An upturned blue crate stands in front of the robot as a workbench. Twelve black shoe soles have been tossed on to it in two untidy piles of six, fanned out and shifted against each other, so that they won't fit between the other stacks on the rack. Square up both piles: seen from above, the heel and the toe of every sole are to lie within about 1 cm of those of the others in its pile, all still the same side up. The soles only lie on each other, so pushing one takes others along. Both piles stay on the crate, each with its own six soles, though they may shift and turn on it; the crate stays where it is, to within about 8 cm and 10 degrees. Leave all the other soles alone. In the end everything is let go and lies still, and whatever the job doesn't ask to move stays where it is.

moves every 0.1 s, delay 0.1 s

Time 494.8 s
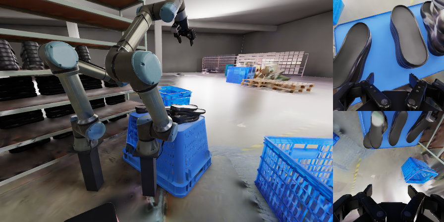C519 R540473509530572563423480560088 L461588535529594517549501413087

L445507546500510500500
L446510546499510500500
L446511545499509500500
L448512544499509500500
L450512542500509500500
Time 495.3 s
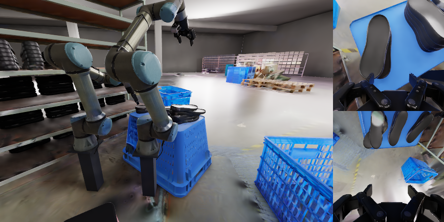C519 R540473509530572563423480560088 L437592557532594512535500406087

L463509532500507500500
L474506522500505500500
L489503509
L494502503
hold
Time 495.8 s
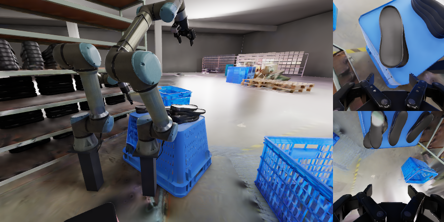C519 R540473509530572563423480560088 L426594567533594510528500404087

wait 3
L502511500
L503522501
L512535504
L520540506
L533529509
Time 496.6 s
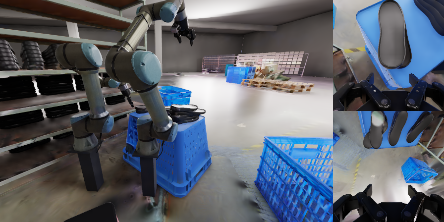C519 R540473509530572563423480560088 L431606568533594510528500404087

L539516510
L538504510
L531503508
L525501507
L523501506
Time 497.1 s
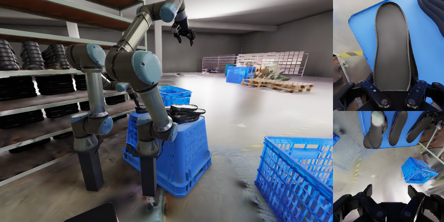C519 R540473509530572563423480560088 L444609571533594510528500404087

L513501504500500500481
L506500501500500500481
L501492498500500500462
L502484496500500500465
L509480485501497499465
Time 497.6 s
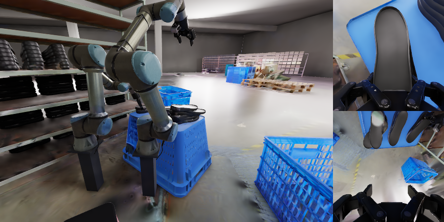C519 R540473509530572563423480560088 L448607572533594509528500404083

L516482474501495499465
L523490459501492498490
L526496453501491497490
L522501459501492497490
L517500471500494498490
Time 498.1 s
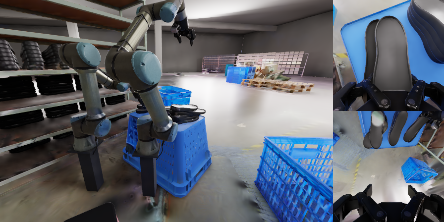C519 R540473509530572563423480560088 L458603554534593514540500408083

L508499487
L504499495
hold
hold
L497500504505500496490
L495500508509501492490
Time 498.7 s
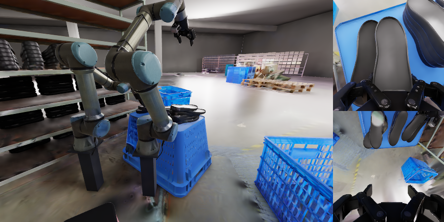C519 R540473509530572563423480560088 L459603552535592516541500409083

L485500525509501491490
L478499540507501492490
L477504541503501496490
L483509532
L492516516
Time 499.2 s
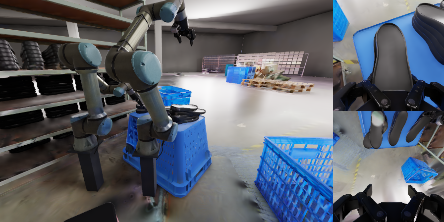C519 R540473509530572563423480560088 L451604566545586524540504408083

L497519507
L500514500500500500514
L500507500
L492499496
L485497493
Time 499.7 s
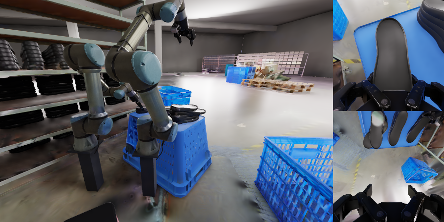C519 R540473509530572563423480560088 L449609567545586524540504408087

L469491486
L460487483
L466479479500499501500
L480474478
L504463474498497503500
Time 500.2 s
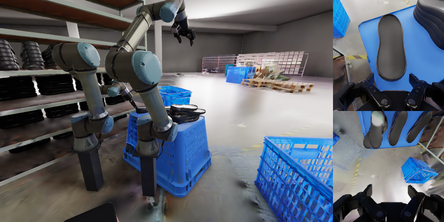C519 R540473509530572563423480560088 L436600558544587524541504409087

L518456472497496503500
L534455465496495505500
L538462460495494505500
L544476455495494506500
L546485453495493506500
